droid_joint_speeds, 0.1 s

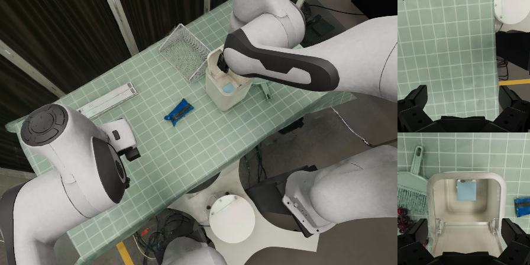R joints 1 -11 6 -138 0 129 135, 468 -193 252, 2 -2 -100, -12 99 -2, 85. L joints 0 -40 1 -154 1 112 46, 322 259 304, -4 0 -100, -100 0 4, 85. Camera 141 113 964, 24 -12 -96, -47 -89 0

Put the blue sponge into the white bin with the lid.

[0.00, 0.03, 0.00, -0.01, -0.02, 0.03, 0.01, 0.00, 0.00, 0.00, 0.00, 0.00, 0.00, 0.00, 0.00, 0.00]
